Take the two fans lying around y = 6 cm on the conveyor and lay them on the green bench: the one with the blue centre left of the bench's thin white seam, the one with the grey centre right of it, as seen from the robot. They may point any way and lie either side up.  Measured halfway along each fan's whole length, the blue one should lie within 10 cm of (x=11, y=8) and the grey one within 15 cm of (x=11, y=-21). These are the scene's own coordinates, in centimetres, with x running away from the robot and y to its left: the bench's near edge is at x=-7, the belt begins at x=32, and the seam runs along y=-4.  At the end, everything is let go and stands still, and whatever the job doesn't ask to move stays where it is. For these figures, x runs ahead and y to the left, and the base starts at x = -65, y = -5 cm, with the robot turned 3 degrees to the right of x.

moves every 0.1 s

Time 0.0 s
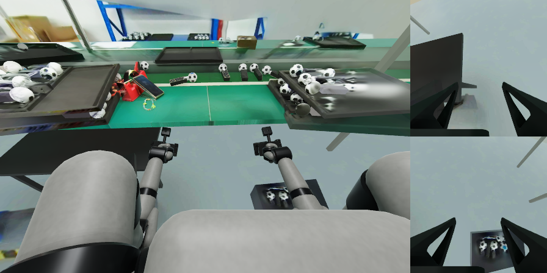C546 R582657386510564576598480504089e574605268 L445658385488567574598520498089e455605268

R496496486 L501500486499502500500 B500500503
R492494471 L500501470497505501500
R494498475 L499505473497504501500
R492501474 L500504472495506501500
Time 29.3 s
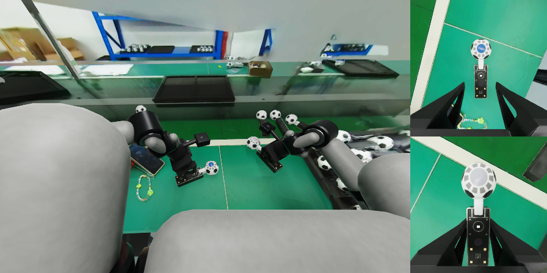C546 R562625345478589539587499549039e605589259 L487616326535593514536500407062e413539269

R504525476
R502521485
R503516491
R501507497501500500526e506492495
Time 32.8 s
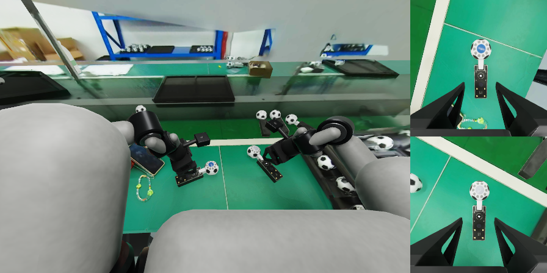C546 R563616338477589539586500550063e607588256 L488616326535593514536500407062e413539269

hold
hold
hold
hold
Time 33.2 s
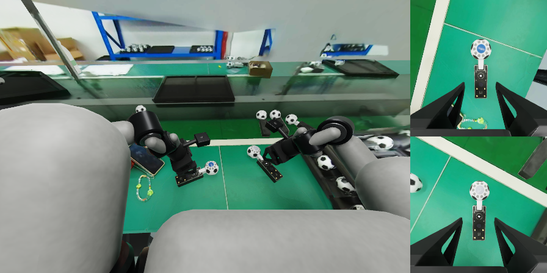C546 R563616338477589539586500550063e607588256 L488616326535593514536500407062e413539269

done
